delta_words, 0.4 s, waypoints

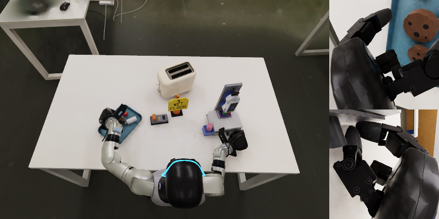R 398 1031 427, 13 78 62, 82 -43 37, 0, tips 7 83 126, 6 90 122, -40 45 61. L -257 966 508, 46 82 35, 68 -7 -73, 76, tips -9 -40 132, -10 -130 135, -41 -42 56. Camera 1046, 0 87 50, 100 0 0

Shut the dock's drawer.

R right 1 up 9 near 18 tipaway 1 ccw 1 open 13m500500500 L right 6 up 19 near 8 tipaway 4 cw 5 tipright 4 open 4t500500500i500501500
